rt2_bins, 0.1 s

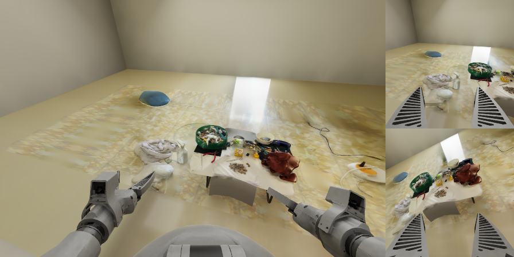R 339 -281 236, 77 -2 -64, -33 -87 -37, 119. L 408 242 289, 93 -2 -36, -2 -100 0, 119. Base. Camera 38 26 736, 83 2 -56, 1 -100 -2

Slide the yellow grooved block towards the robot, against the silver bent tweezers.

0 128 128 128 128 128 128 2 128 128 128 128 128 128 2 132 128 129
